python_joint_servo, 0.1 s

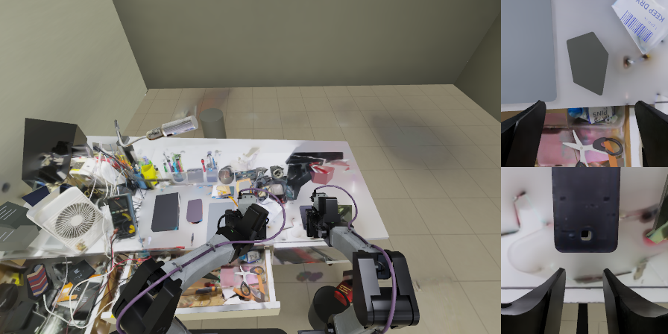R joints -1 90 45 -7 -1 -1, 361 -235 44, 63 1 -78, 1 -100 0, 35. L joints -41 90 57 -15 -29 -28, 339 28 111, 76 -2 -65, -2 -100 0, 84. Camera -88 14 886, 69 -1 -73, -3 -100 -1
right.servo_j([-0.026, 1.566, 0.790, -0.115, -0.018, -0.021])
right.gripper.move(0.035)
left.servo_j([-0.712, 1.562, 0.989, -0.258, -0.504, -0.489])
left.gripper.move(0.084)

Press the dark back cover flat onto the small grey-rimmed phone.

right.servo_j([-0.033, 1.634, 0.810, -0.115, -0.027, -0.032])
right.gripper.move(0.034)
left.gripper.move(0.085)
